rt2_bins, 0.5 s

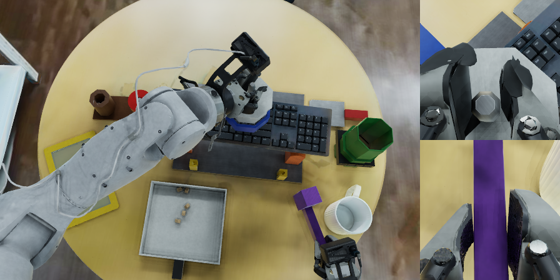R 284 -245 59, 75 34 -57, 41 -91 0, 22. L 561 -24 285, 64 -57 -51, -67 -74 -1, 15. Camera 221 22 918, 31 5 -95, 16 -99 0

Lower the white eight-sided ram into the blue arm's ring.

0 128 128 128 128 128 128 255 129 129 127 127 126 128 255
